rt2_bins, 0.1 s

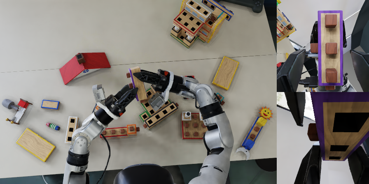R 357 -4 245, 24 94 25, -54 -9 84, 31. L 323 7 220, 57 -77 30, -55 -8 83, 62. Camera 69 12 950, 31 -2 -95, -8 -100 0

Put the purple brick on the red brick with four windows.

0 128 128 128 128 128 128 201 130 127 128 129 128 129 63
